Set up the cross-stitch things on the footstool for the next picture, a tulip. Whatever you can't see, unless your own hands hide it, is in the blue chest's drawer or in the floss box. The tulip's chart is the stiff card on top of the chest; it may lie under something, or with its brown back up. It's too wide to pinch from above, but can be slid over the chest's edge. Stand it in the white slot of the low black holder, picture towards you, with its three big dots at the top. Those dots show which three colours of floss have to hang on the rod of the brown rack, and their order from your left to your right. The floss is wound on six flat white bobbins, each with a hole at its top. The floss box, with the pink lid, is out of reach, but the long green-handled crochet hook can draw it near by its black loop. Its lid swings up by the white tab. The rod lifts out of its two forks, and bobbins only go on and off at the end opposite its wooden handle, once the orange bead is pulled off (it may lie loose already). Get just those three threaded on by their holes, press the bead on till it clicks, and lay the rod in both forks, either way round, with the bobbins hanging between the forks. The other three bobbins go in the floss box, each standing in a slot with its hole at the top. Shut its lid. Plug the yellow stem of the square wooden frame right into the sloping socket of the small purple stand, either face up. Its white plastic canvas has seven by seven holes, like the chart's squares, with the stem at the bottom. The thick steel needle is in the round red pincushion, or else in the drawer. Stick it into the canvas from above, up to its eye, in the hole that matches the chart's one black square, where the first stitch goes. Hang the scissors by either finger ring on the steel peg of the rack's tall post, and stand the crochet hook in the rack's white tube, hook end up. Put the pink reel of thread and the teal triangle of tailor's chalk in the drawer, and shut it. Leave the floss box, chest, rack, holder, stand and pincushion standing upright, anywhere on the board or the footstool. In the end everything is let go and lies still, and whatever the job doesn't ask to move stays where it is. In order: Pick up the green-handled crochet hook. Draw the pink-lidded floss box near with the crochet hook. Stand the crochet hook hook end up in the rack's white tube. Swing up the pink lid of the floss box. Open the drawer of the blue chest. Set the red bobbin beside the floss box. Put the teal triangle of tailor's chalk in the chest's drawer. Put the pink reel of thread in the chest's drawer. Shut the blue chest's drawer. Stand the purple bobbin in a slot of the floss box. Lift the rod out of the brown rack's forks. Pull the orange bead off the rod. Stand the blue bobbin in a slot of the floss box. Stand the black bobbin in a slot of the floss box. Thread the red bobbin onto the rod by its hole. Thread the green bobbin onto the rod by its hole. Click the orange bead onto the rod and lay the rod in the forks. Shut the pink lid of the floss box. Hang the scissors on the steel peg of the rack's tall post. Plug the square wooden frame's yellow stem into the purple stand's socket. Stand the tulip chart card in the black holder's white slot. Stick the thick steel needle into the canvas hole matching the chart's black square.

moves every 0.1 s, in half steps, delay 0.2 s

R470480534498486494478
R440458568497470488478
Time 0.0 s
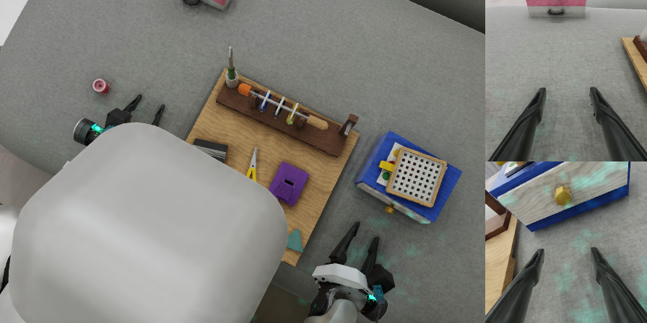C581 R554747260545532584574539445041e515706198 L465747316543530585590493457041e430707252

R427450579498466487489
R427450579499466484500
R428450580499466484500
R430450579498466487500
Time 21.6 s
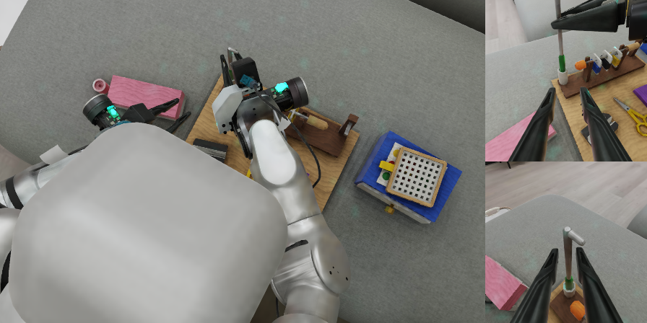C581 R498712324470534589595500532017e523692245 L481715305572534561564500423024e412698260

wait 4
R506492480 L471542500506476494484
R514484460 L441584501511452488484
R541504442497512499513 L431606493508448487492
R560522434498522501513 L433602493510448486500
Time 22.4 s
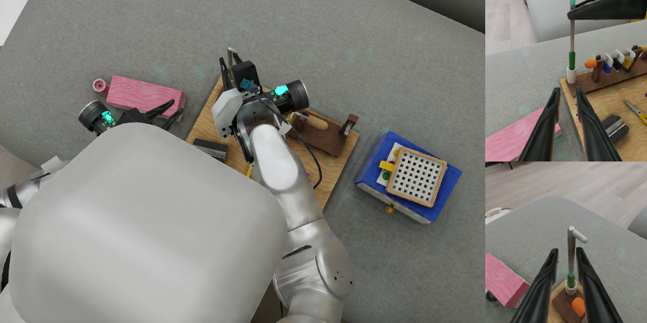C581 R499710320469534589594500533017e526694240 L475723306561526574577501436008e415700255

R573538428498528501506 L433600496512446485500
R580544426497534502500 L433600496512446485500
R581546423496536501500 L465556497506470491500
R581546423497534499500 L494518499501492497500
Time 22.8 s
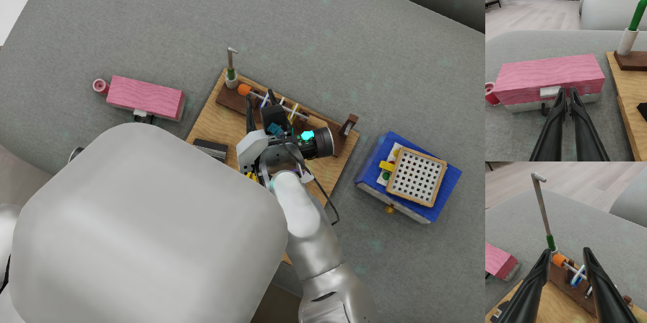C581 R513716305487534593599502513029e534700225 L460744305530513595595496470006e424704246

R581546423497534502500
R583548422497536502500
R581546423497534502500
R581546423496534501500
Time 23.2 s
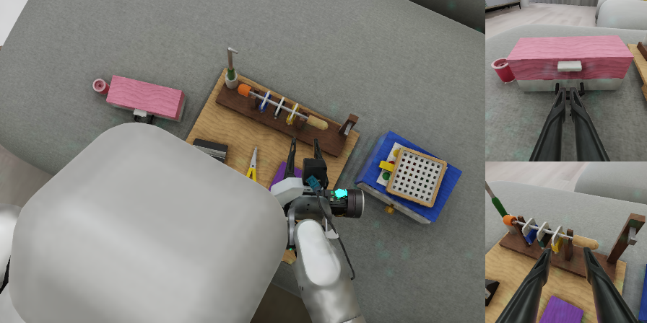C581 R529724291508535593600502491029e536701211 L459746305527512596596495474006e429706247

R583546422496536501500
R582546420497536502500
R582546420496536501500
R580546421496534501500
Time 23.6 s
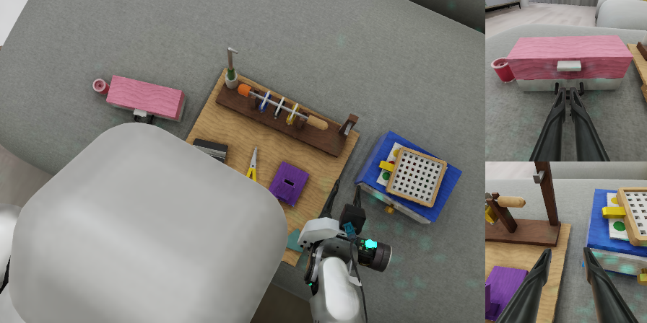C581 R548734273534536587593503462029e536700199 L459746305527512596596495474006e429706247

R545526456498518501500
R513506487e490502495
R502500499e491504497
hold
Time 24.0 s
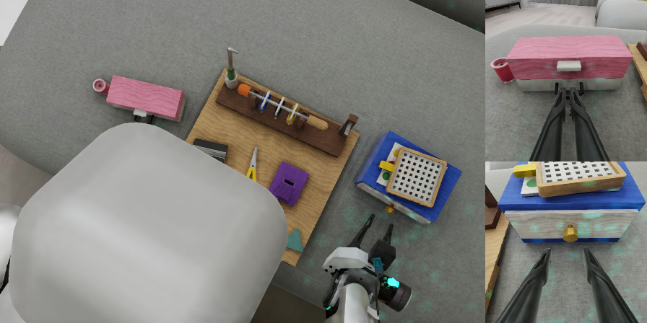C581 R558740264546538581586503450029e535700194 L459746305527512596596495474006e429706247

hold
hold
hold
hold
